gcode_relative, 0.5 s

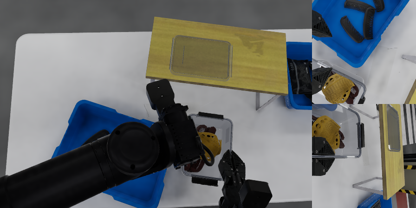R 406 -19 128, 81 -8 -57, -13 -99 -5, 4. L 418 142 175, 0 0 -100, 31 -95 0, 62. Camera 294 210 869, 33 -4 -94, 0 -100 4

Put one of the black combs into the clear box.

T1 G91 G1 X0.0 Y0.0 Z0.0 A0.0 B0.0 C0.0 S0.0
T2 G91 G1 X-4.6 Y52.9 Z-28.3 A0.0 B0.1 C-20.4 S63.3
